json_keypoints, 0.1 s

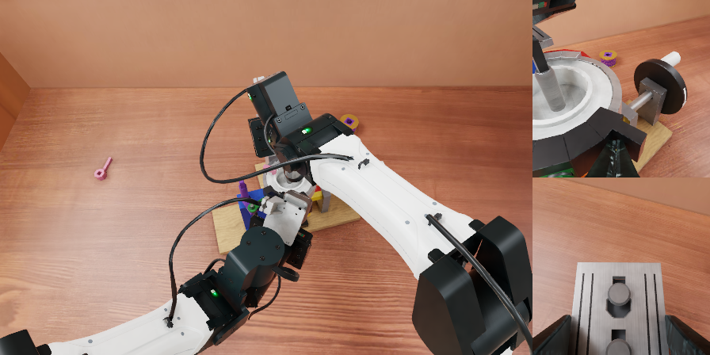R 479 48 197, 69 20 -70, 29 -96 1, 56. L 316 -1 173, 83 -43 -34, -46 -89 0, 0. Camera 54 8 754, 49 8 -87, 5 -100 -6
{"right": {"points": [397.0, 23.7, 280.6, 468.3, 84.5, 196.6, 490.5, 11.8, 197.2]}, "left": {"points": [215.9, 51.2, 213.4, 311.3, -9.8, 172.5, 320.6, 7.9, 172.6]}}

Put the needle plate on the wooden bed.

{"right": {"points": [387.7, 22.8, 276.5, 458.8, 82.5, 192.0, 480.1, 12.0, 192.3]}, "left": {"points": [214.3, 49.6, 212.3, 308.2, -13.1, 170.6, 317.8, 4.4, 170.6]}}
